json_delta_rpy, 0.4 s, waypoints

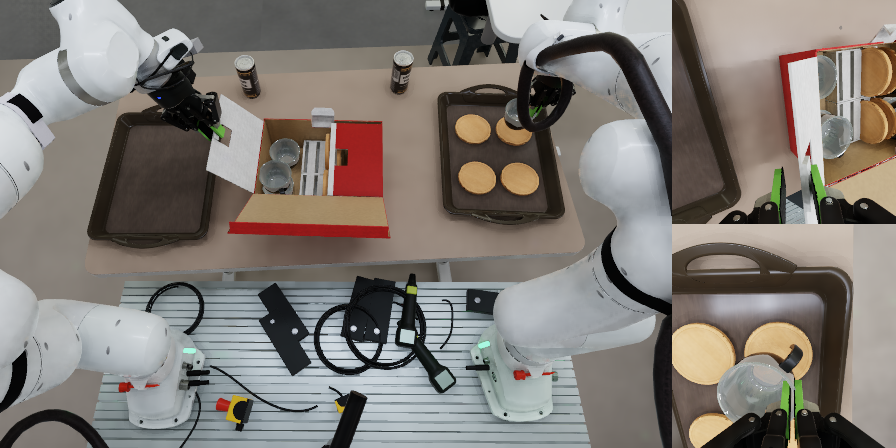R 536 -525 98, -1 -1 -100, -8 -100 1, 6. L 418 238 220, -10 -39 -92, -7 -92 39, 25. Camera -151 -9 959, 42 0 -91, -4 -100 -1

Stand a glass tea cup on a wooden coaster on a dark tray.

{"right": {"position": {"x": 2.4, "y": -8.5, "z": -12.0}, "rotation": {"roll": 0.2, "pitch": -0.2, "yaw": -0.1}, "grip": 0.01}, "left": {"position": {"x": 0.0, "y": 0.1, "z": 0.1}}}
